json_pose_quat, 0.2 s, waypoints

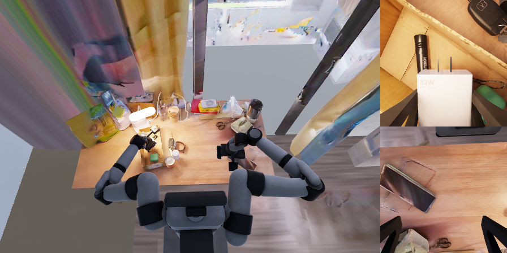R 305 -189 233, -2 0 -100, 4 100 0, 89. L 480 253 86, 31 -21 -93, -72 -69 -9, 52. Camera -153 10 1344, 51 0 -86, -3 -100 -2
{"right": {"position": [0.305, -0.189, 0.233], "rotation": [0.011, -0.021, -1.000, 0.002], "gripper": 0.089}, "left": {"position": [0.480, 0.253, 0.086], "rotation": [0.033, 0.899, -0.394, 0.189], "gripper": 0.052}}

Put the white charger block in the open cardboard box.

{"left": {"position": [0.475, 0.249, 0.071], "rotation": [0.028, 0.910, -0.368, 0.189], "gripper": 0.034}}
